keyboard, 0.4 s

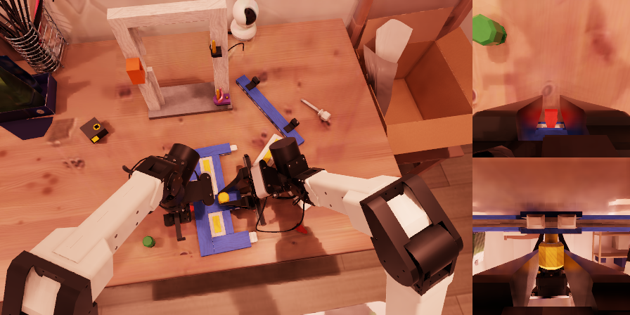R -25 707 205, -92 34 -19, 20 0 -98, 26. L -139 738 182, -4 100 0, -21 -1 98, 22. Camera 752, 0 91 40, 100 0 0

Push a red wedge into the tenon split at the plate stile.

R> x26 L> a2 w1 x1
